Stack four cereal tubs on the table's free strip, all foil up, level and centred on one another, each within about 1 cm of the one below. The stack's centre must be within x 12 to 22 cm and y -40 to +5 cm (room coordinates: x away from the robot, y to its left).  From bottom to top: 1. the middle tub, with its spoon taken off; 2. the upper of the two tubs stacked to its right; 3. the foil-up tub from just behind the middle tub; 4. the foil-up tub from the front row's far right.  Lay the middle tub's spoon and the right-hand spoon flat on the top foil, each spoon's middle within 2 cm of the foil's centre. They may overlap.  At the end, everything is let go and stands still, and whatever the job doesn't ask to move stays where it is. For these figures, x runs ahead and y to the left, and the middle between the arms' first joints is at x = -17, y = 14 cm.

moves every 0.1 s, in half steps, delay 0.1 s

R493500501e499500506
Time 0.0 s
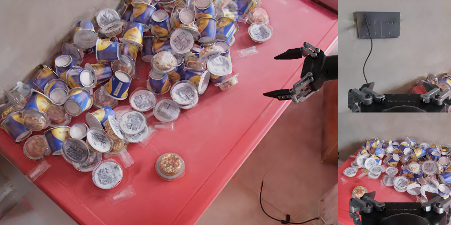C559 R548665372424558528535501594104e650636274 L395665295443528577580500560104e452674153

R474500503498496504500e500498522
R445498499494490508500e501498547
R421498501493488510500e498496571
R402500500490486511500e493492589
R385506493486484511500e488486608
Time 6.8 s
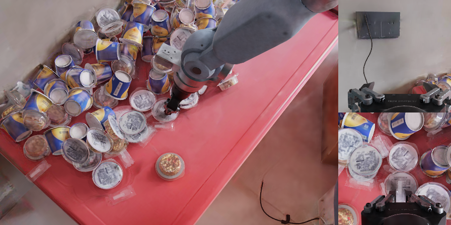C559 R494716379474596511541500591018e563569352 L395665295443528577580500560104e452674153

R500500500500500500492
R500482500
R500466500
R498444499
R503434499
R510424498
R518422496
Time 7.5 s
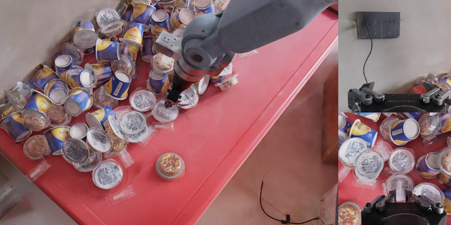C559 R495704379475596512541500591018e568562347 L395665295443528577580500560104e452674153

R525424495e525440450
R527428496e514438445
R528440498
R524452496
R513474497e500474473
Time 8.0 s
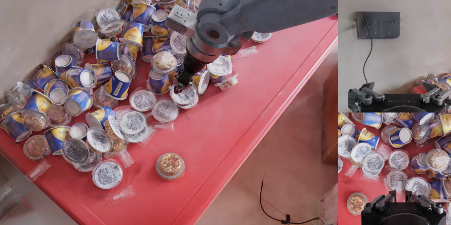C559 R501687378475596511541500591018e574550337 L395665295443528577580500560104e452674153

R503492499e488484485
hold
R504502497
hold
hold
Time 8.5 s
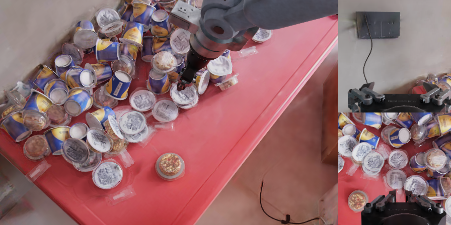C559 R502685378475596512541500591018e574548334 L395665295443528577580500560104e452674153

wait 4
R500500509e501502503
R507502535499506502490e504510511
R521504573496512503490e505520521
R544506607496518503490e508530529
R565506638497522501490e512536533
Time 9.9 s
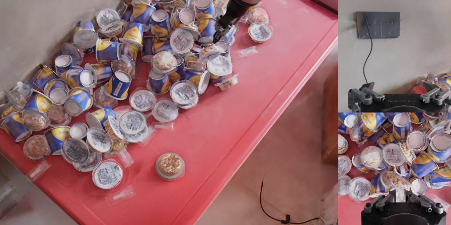C559 R531688421476596512563506577018e580561345 L395665295443528577580500560104e452674153

R673498614500528491490e521550529
R661492594502524492490e521544522
R641490571502520492490e517536515
R609488550504516493490e512526511
R567492531503510495490e508516506
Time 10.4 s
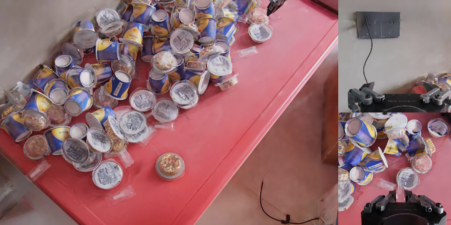C559 R569688444485598516578502563018e584572351 L395665295443528577580500560104e452674153

R527496513e503508504
R507500504
hold
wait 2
R497506505e496508504
R487524513e490524515
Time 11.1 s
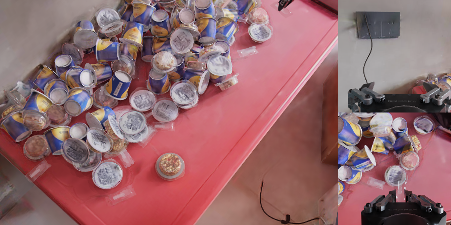C559 R575687446487598517580500561018e585575352 L395665295443528577580500560104e452674153

R477548524500498500490e483546525
R472570529e479564532
R478582529e481576533
R487586527e486580529
R497580523e491576522
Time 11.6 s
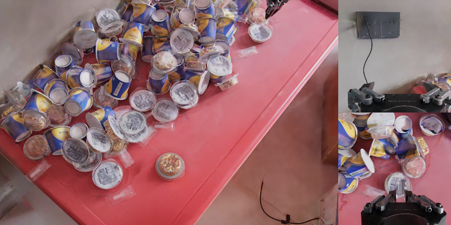C559 R569702452487598516579500562018e581587358 L395665295443528577580500560104e452674153

R504566518500504500490e495564515
R507540513e498540508
R505516507e501516503
R502502505
hold
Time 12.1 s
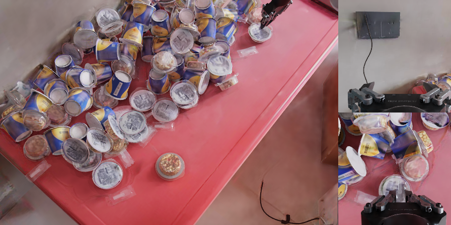C559 R569713454487598516580501560018e580598361 L395665295443528577580500560104e452674153

hold
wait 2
R501508503
R500516504
R498514504
R494508504
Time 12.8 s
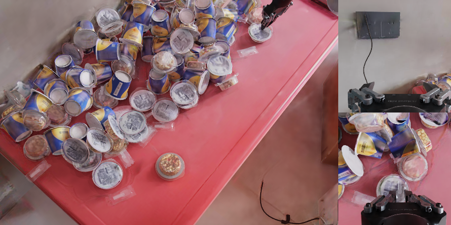C559 R570715455488598516580500560018e579600361 L395665295443528577580500560104e452674153

R492502503502498501514e483498503
R493500501502498501505e484494501
hold
hold
hold
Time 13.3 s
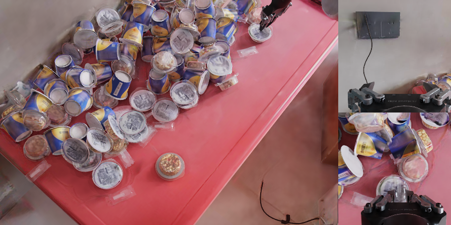C559 R569716455487598517580500560023e577600362 L395665295443528577580500560104e452674153

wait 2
R497484501
R500468500
R508444493500500500540
R517434484498502499540
R530428472499502502540e516424477
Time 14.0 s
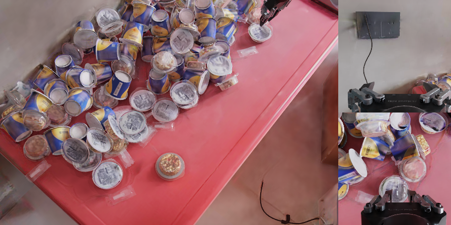C559 R570708455488598517579500561042e579594360 L395665295443528577580500560104e452674153

R539430463499500502540e514418471
R543442459499500497529
R534452463498500499516
R516476477
R505492494e491488496
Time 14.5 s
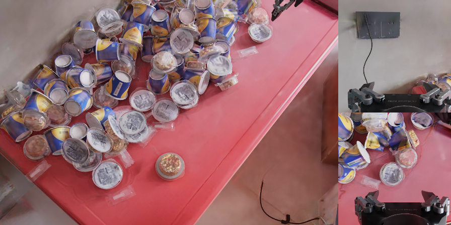C559 R578693447488598517580500560091e584578354 L395665295443528577580500560104e452674153

R500502496e486496502
R504502497
R502504496
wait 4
R471498492499492497500e489492499
R386494465496472494500e455472495
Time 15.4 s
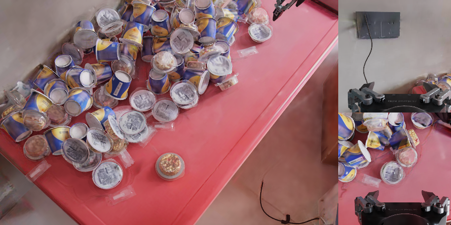C559 R578693446488598516579500561091e581575353 L395665295443528577580500560104e452674153

R276488421491444491500e411450486
R203488364488418485500e376436475
R311498396490446488500e420462482
R321510358490440484500e413464472
R318520305490416470500e387458457
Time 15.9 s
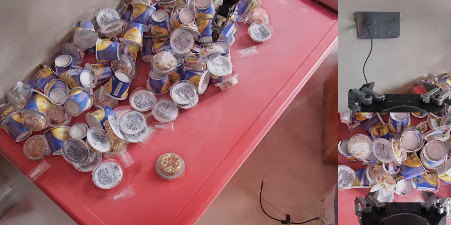C559 R531691425495600506543497590091e561565349 L395665295443528577580500560104e452674153

R332508339490434484500e409466463
R392518349493444483500e427476463
R432526354496440476500e427480459
R415516354495446484500e429482458
R473508437496478494500e475492483
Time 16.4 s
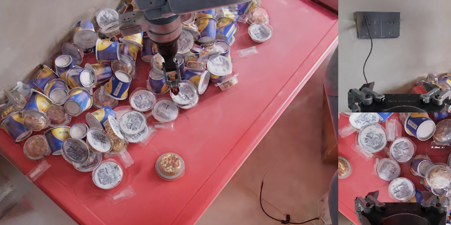C559 R497694385512599503485499599091e540558340 L395665295443528577580500560104e452674153

R504504491
hold
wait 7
R493528501500504500500e488518510
R484596501500510500500e464562531
R484650492500514500500e447598547
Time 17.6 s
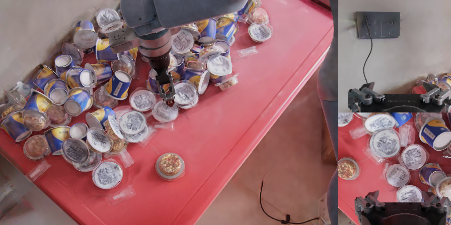C559 R495700382513599503481499598091e536560339 L395665295443528577580500560104e452674153

R496634485499512497500e456590538
R498564490499506497500e478546516
R494512499
R493498501
R496498498
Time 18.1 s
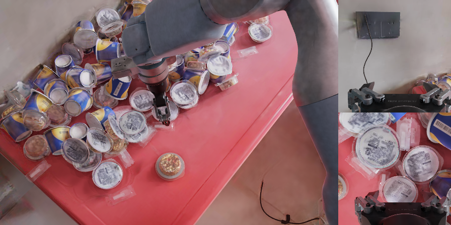C559 R494720381514599502488500599091e529574345 L395665295443528577580500560104e452674153

R496498498
R496498498
R496498498
R496498498
R496500498
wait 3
R500500500500500500477
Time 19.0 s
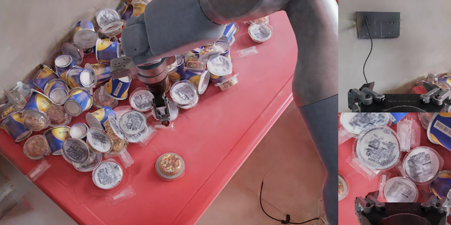C559 R493719380514599502488500599091e529573345 L395665295443528577580500560104e452674153

R500500500500500500477
R500500500500500500483
R501500498500500500489
R501500498500500500489
R501500498500500500489
R500496491
R498490486
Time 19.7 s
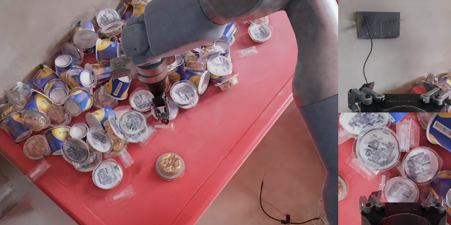C559 R493719380514599502488500599080e529573345 L395665295443528577580500560104e452674153

R499484479e480476474
R498482477e473472469
R507474477
R513468475
R515454470
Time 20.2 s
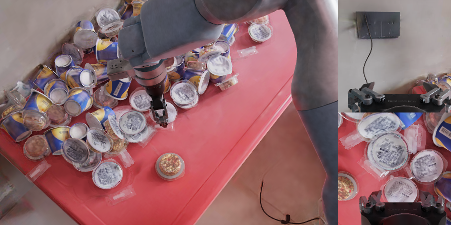C559 R493714375513599502488500599080e527567340 L395665295443528577580500560104e452674153

R517446462e507444459
R516442459e506442452
R518442460
R517450466
R515460470
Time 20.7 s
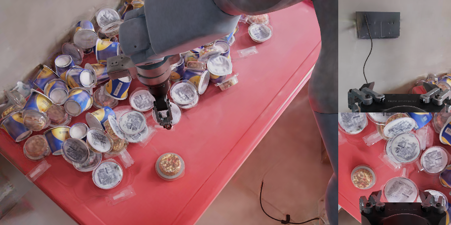C559 R495701367513599502488499599080e530555331 L395665295443528577580500560104e452674153

R510480480
R507494490e496492489
R504500496
R504500500
hold
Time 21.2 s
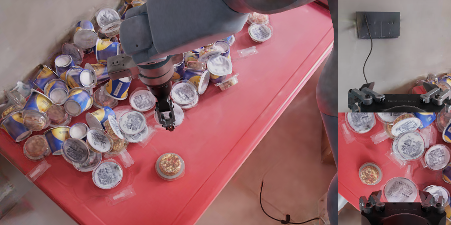C559 R497697364514599502488499599080e532551328 L395665295443528577580500560104e452674153

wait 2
R522512509e512504513
R571540529e539518542
R627576542e571534572
R657598525e588548583
R645596501e585550572
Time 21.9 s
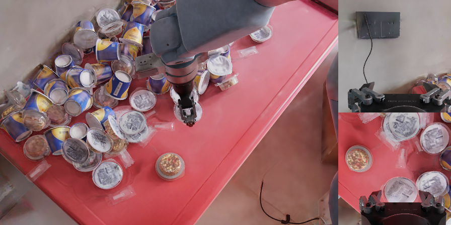C559 R513706371513599504487498599080e540554336 L395665295443528577580500560104e452674153

R597568486e560538546
R541530485e526518520
R506506492
hold
hold
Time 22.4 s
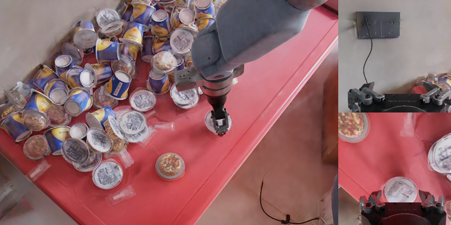C559 R529717370514599502488500599080e551561345 L395665295443528577580500560104e452674153

hold
R498504499
R498508499
R500512500e470502494
R502512501e463502493
R506510505
R505510503
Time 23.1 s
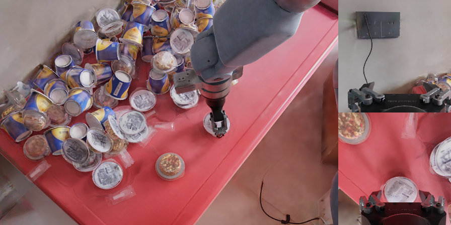C559 R528719370513599502487500599080e547561344 L395665295443528577580500560104e452674153

R503510504
R500500500
hold
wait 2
R500500500500500500514
R502500501500500500511
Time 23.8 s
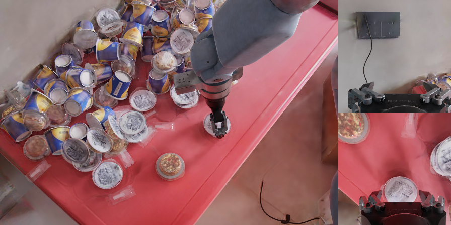C559 R528720370513599502488500599080e546562344 L395665295443528577580500560104e452674153

R502500501500500500509
hold
hold
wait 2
R500482500
R500464500
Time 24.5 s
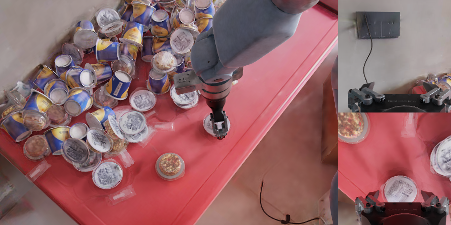C559 R528719370513599502488500599090e546561344 L395665295443528577580500560104e452674153

R494446504
R490438506e488456458
R484442510e480460456
R483450512
R489472508
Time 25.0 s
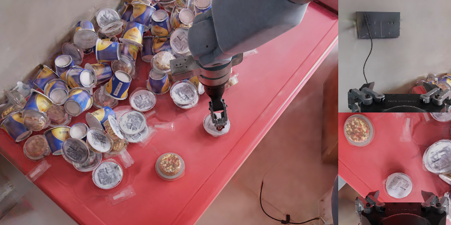C559 R526706370513599501487500599090e546553337 L395665295443528577580500560104e452674153

R494490508
hold
hold
R488502514501494503500e496506504
R455510545500478509500e484520514
R422516575498460517500e471536526
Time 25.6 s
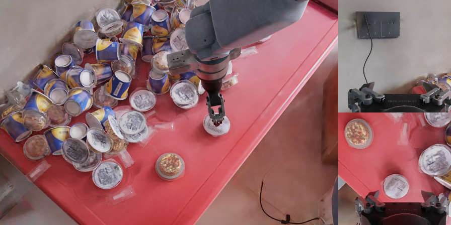C559 R523705373511599502483500599090e545552336 L395665295443528577580500560104e452674153

R409520591497446519500e466548532
R426518586498442513500e466552532
R448516568496450507500e470548528
R469510543496468503500e480534517
R488504523500488500500e491516509
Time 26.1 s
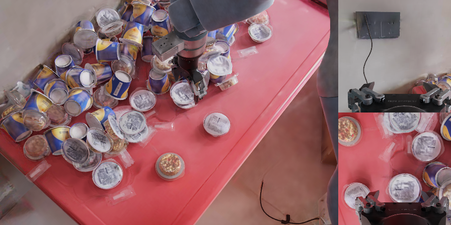C559 R507709390500600500443500582090e538562342 L395665295443528577580500560104e452674153

R495500506
hold
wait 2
R498508499
R498516499
R498522499
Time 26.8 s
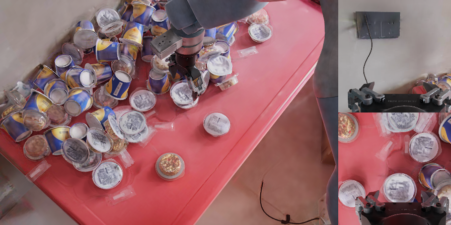C559 R506710392500600500440500580090e537564343 L395665295443528577580500560104e452674153

R499520502
R499520502
R499520502
R500514500500500500472
R500504500500500500472
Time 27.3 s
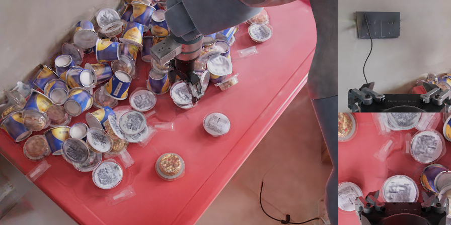C559 R506715391500600500440500580087e536567345 L395665295443528577580500560104e452674153

R499500502500500500480
R499500502500500500493
R499500502500500500493
R500500500500500500493
R500484500
R501466498
R505456487
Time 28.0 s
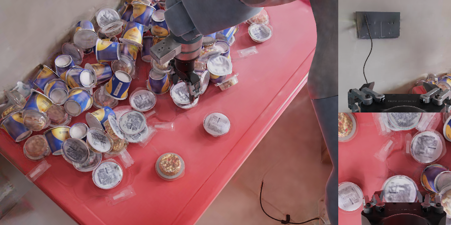C559 R506713391500600500440500580070e536566344 L395665295443528577580500560104e452674153

R510456476
R508476479
R506492492
R506500496e509500504
R504500500
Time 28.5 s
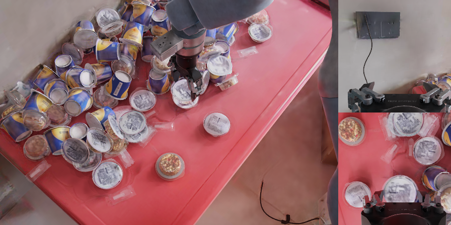C559 R507707388500600500439500580070e538560341 L395665295443528577580500560104e452674153

hold
hold
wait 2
R518502491e514496503
R556510472501504498490e543486504
R595518440e574476504
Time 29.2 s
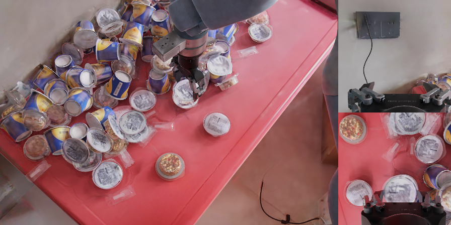C559 R509707388500600501440499580070e542560341 L395665295443528577580500560104e452674153

R606524410e591474501
R584522399495498502490e588480499
R549514420495498502490e559488498
R520504461e526494497
R504500488
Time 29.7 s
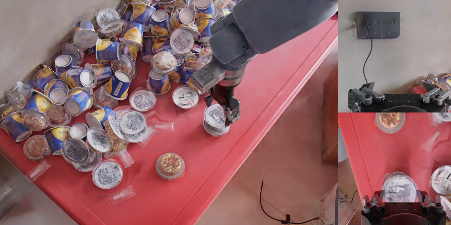C559 R528711371500600500440500580070e559556342 L395665295443528577580500560104e452674153

hold
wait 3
R499512502
R499526502
R500524500
R499512502
